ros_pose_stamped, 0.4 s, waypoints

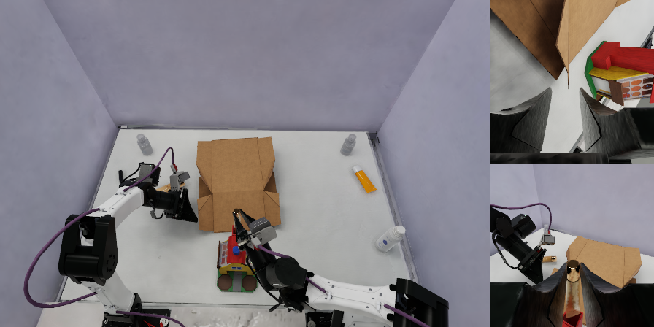R 227 -2 287, 85 47 22, 48 -88 1, 15. L 309 163 73, 12 -77 -62, -37 -62 69, 36. Camera -86 -35 980, 56 2 -83, 2 -100 -1
right_pose: {position: {x: 0.2275, y: -0.0021, z: 0.2874}, orientation: {x: -0.603, y: -0.158, z: -0.758, w: 0.190}}
right_gripper: {position: 0.0153}
left_pose: {position: {x: 0.3088, y: 0.1634, z: 0.0734}, orientation: {x: 0.889, y: -0.146, z: 0.134, w: 0.412}}
left_gripper: {position: 0.0361}

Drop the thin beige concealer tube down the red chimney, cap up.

right_pose: {position: {x: 0.2278, y: -0.0014, z: 0.2723}, orientation: {x: -0.601, y: -0.159, z: -0.759, w: 0.195}}
right_gripper: {position: 0.0000}
left_pose: {position: {x: 0.3088, y: 0.1634, z: 0.0735}, orientation: {x: 0.890, y: -0.146, z: 0.132, w: 0.412}}
left_gripper: {position: 0.0357}
